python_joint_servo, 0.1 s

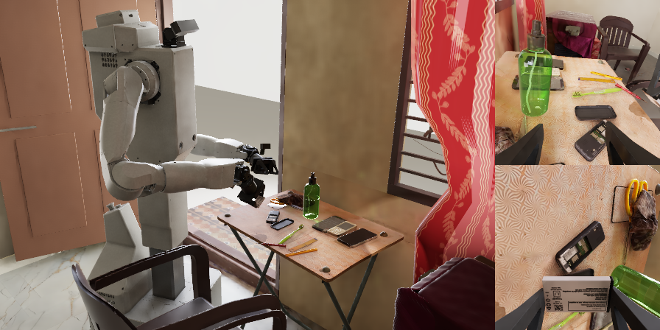R joints -35 -51 66 110 36 16 44, 466 -36 115, 14 60 -79, 28 74 61, 53. L joints -25 17 2 -114 19 9 34, 456 179 158, 77 -63 -13, -61 -78 15, 51. Camera 1027 -1642 889, -33 88 -34, 94 35 0
right.servo_j([-0.616, -0.883, 1.154, 1.915, 0.637, 0.288, 0.773])
right.gripper.move(0.053)
left.servo_j([-0.442, 0.300, 0.040, -1.998, 0.334, 0.164, 0.595])
left.gripper.move(0.051)

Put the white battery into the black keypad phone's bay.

right.servo_j([-0.552, -0.924, 1.092, 1.920, 0.655, 0.362, 0.600])
right.gripper.move(0.048)
left.servo_j([-0.375, 0.342, 0.009, -1.917, 0.383, 0.100, 0.731])
